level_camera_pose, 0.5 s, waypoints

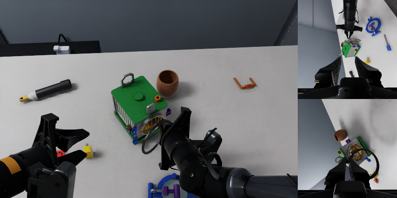R 46 584 338, -22 49 85, -31 79 -53, 7. L -132 451 217, 55 54 64, -20 83 -53, 40. Camera 719, 0 81 59, 100 0 0
R511646335478549585469579447007 L467613304555554564480583447040

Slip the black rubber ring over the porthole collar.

R518651337497542591438571465000 L467613304555554564480582447041
